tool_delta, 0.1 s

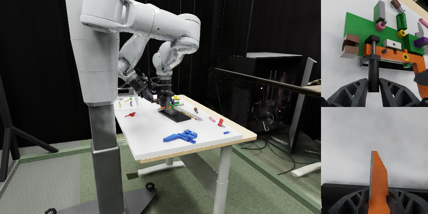R 25 358 1062, 0 100 1, -59 -1 81, 23. L -49 348 1145, 67 74 -10, 44 -50 -75, 12. Camera 422, 0 32 95, 100 0 0

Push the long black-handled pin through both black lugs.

R500500500500500500513 L501500500500500500513
